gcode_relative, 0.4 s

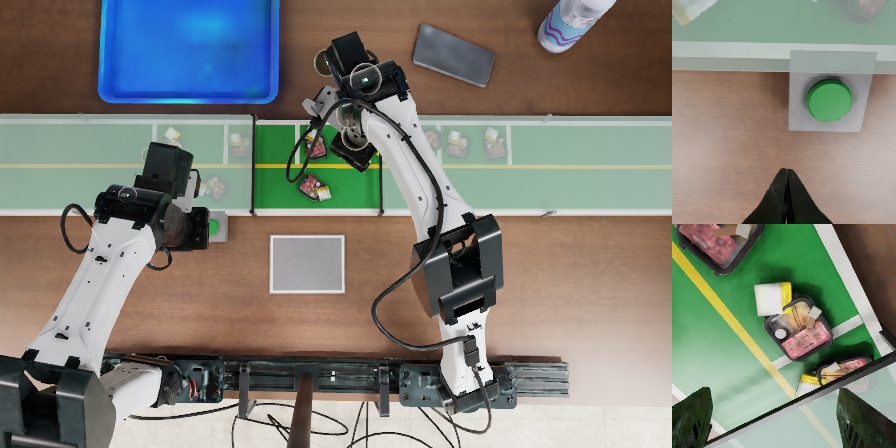R 404 -75 102, -1 -1 -100, 84 -55 -1, 59. L 245 213 91, -2 0 -100, 2 -100 0, 0. Camera 157 -17 998, 12 -2 -99, 2 -100 2

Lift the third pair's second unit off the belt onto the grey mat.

T1 G91 G1 X12.2 Y1.0 Z-2.2 A-0.3 B-0.8 C21.4 S50.2
